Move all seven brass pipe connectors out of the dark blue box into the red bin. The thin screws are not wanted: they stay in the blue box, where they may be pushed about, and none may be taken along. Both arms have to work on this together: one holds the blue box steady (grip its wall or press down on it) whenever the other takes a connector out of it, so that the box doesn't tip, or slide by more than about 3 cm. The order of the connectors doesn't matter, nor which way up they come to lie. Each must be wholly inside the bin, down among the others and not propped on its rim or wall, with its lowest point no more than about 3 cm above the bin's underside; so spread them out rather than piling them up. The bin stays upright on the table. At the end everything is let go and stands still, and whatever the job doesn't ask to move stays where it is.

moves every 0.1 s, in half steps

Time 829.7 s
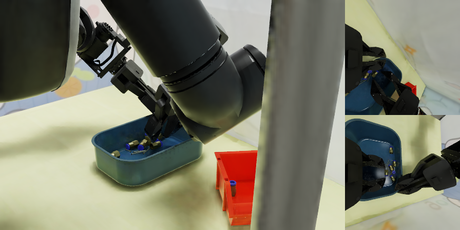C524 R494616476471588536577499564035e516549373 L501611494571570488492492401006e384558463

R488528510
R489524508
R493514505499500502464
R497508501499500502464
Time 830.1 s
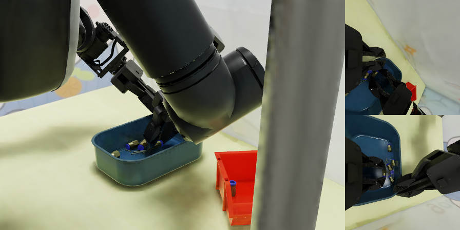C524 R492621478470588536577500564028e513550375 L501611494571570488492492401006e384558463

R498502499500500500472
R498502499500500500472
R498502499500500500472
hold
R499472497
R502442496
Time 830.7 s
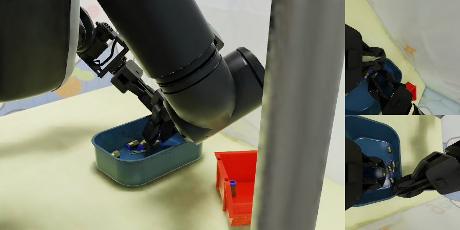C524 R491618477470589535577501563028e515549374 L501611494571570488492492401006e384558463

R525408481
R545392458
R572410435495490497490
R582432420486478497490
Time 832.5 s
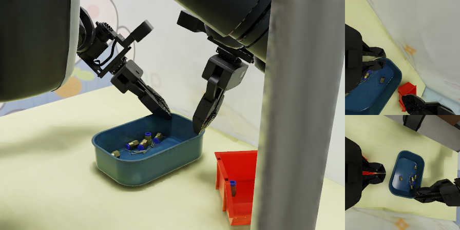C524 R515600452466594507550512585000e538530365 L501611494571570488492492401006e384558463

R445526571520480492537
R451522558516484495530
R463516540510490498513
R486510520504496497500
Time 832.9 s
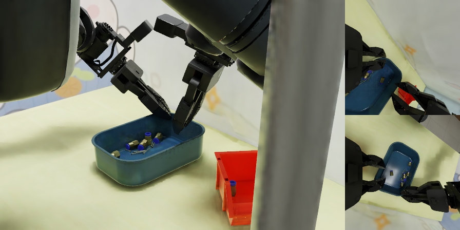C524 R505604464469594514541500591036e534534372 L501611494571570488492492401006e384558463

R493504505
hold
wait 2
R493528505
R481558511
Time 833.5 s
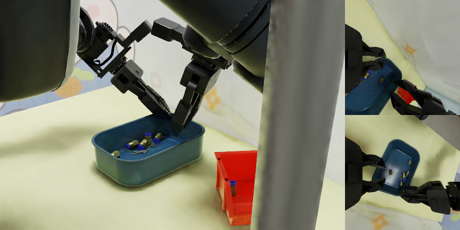C524 R505608465470594515541498591036e533535373 L501611494571570488492492401006e384558463

R473570505
R476566504
R482552505
R485540504
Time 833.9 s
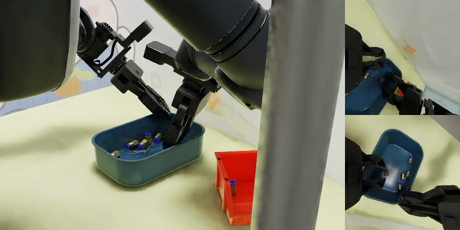C524 R500620467470594514540499591036e529539375 L501611494571570488492492401006e384558463

R490522502500500500463
R496508500500500500463
R498502499500500500472
R498502499500500500472
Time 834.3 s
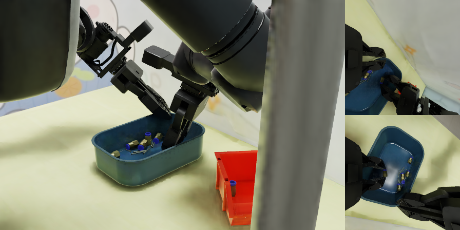C524 R500621467470594514541499591029e528539376 L501611494571570488492492401006e384558463

R498502499500500500472
hold
R498476499
R498452499
R520418496
R543396490
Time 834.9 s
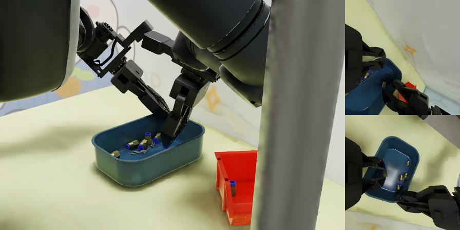C524 R501610465469594513540500592029e531536374 L501611494571570488492492401006e384558463

R568406471498492495490
R580422455494482490490
R597458434486474482490
R602484425484466479490
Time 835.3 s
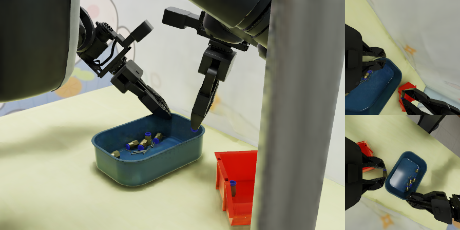C524 R514598456474596505528503596029e539527369 L501611494571570488492492401006e384558463

R602506414480464477490
R605510414479464474490
R597510416480466477490
R590508422481466480490
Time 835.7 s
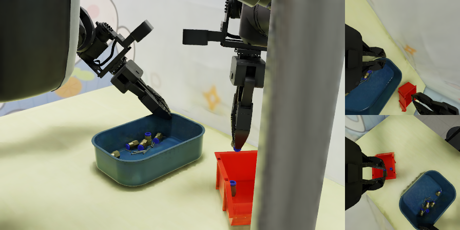C524 R536600436494599484499516599029e545519363 L501611494571570488492492401006e384558463

R569504442486476484490
R548502461490486488490
R524500483496492494490e510476498
R512498493e509480500
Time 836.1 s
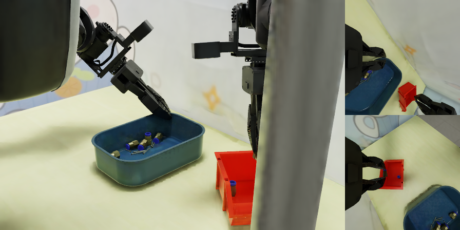C524 R544601430502598478490522597029e546515361 L501611494571570488492492401006e384558463

R505494498
R503496499
hold
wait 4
R501518485
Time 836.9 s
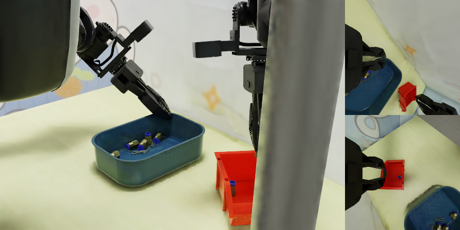C524 R544601429503598479490522597029e547514361 L501611494571570488492492401006e384558463

R501538467
R499566462
R499582470
R499572479
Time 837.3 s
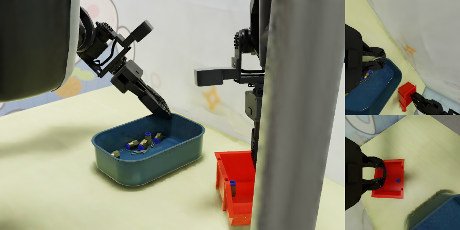C524 R545612424503598479491521597029e546517358 L501611494571570488492492401006e384558463

R496554485
R496530494499500502514
R496516496499500502507
R497506501500500500505
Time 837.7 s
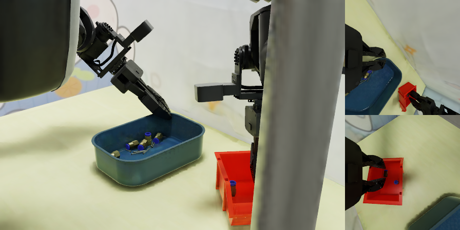C524 R545619422502598478491522597035e545519358 L501611494571570488492492401006e384558463

R497504501
hold
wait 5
R499472506
R498446513
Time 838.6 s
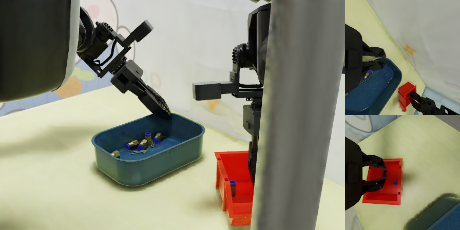C524 R544616422502597477490523597035e545518359 L501611494571570488492492401006e384558463

R495408529504504502500
R489386537504506502500
R447414554509524509500
R406454565515542519500
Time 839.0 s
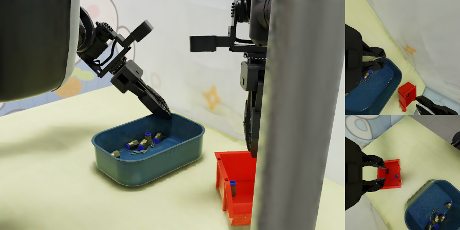C524 R540600429497598480500520598035e547514359 L501611494571570488492492401006e384558463

R376488562514546525508
R372500560515548528508
R368504560515548528506e474548521
R371506559514548525500e465558521
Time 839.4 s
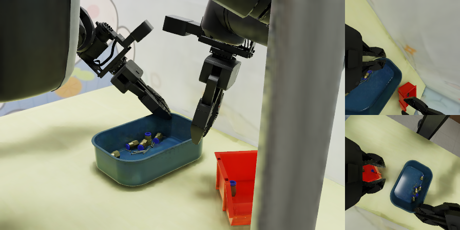C524 R512599444473596499538512592042e541525363 L501611494571570488492492401006e384558463

R371508559513544524500
R369512558513542524500
R375516554512536521495
R379516552510532521495
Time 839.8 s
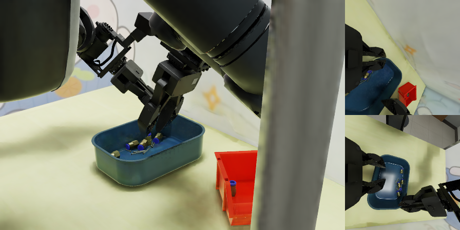C524 R490602455463592515560511579041e531538368 L501611494571570488492492401006e384558463

R410514538508524515500
R434510525505516512500
R472506511502508505500
R489500504
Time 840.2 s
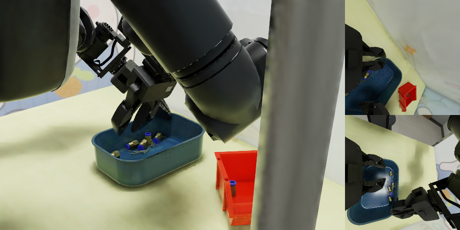C524 R476605460458588524568513572038e520547370 L501611494571570488492492401006e384558463

hold
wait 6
R491518505504500496500
R480538508508500493500
R463560506504500496500
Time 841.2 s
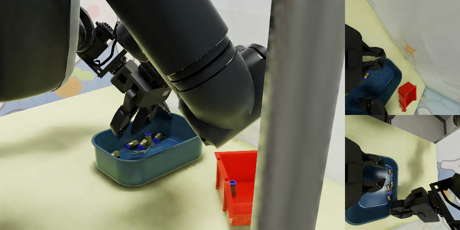C524 R475609463462588528569507572038e517549369 L501611494571570488492492401006e384558463

R462568510502500496500
R467556508
R476544504
R484532505
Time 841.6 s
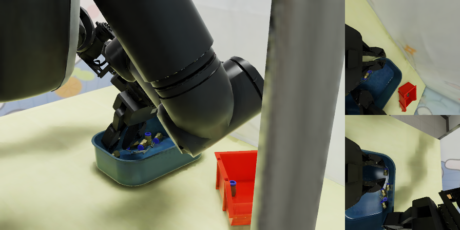C524 R470619465463588529569506572038e511552370 L501611494571570488492492401006e384558463

R487528505
R490516502500500500462
R496512494499500502462
R496504496499498502472
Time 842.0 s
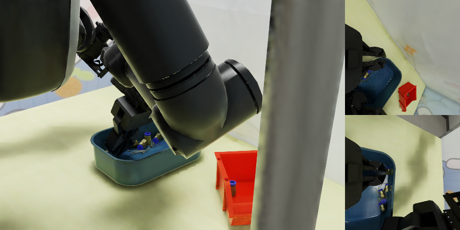C524 R469622466463588529569506572004e510553370 L501611494571570488492492401007e384558463

R496502496499500502491
R496502498
hold
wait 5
R506480492504498504521
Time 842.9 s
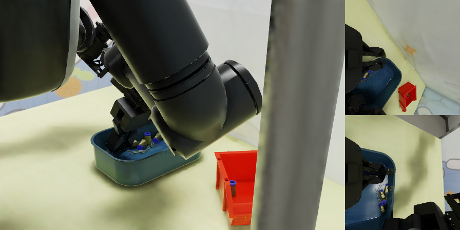C524 R468622466462588529569506572000e510553370 L501611494571570488492492401007e384558463

R512460486508498511521
R512458484514498518533
R506462487518496522523
R508482488509500513514
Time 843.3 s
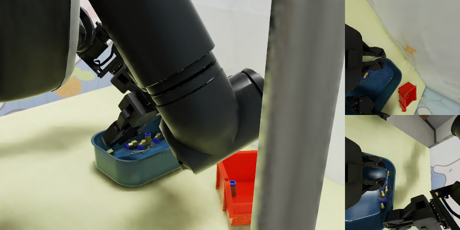C524 R469614463451579536566508574033e513552359 L501611494571570488492492401006e384558463

R507496495501502503505
hold
hold
hold
R488514505
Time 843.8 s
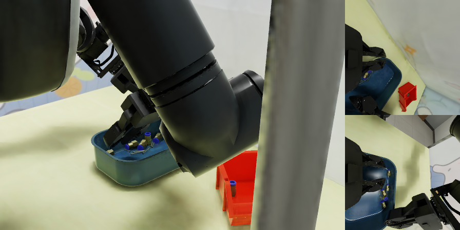C524 R470613463450579537567508574036e513552358 L501611494571570489492492401006e384558463

R479528512
R474534512
R478530509
R482526509
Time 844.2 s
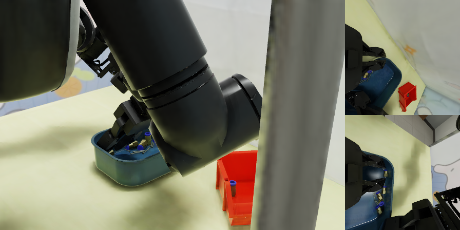C524 R465619465450579537567508574036e510553361 L501611494571570489492492401006e384558463

R487522509
R493514505500500500464
R496506500500500500464
R498502499500500500471
